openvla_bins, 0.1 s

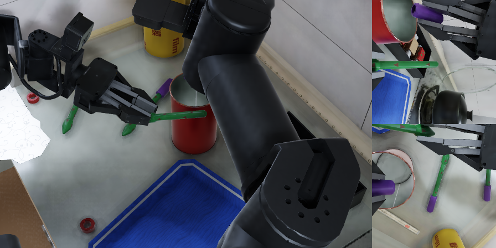R 22 -84 927, -16 32 93, 31 -88 35, 19. L -71 -21 938, 88 47 -3, -39 69 -61, 17. Camera 829, 0 -65 -76

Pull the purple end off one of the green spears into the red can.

127 129 129 128 128 128 0 128 128 128 128 128 128 0
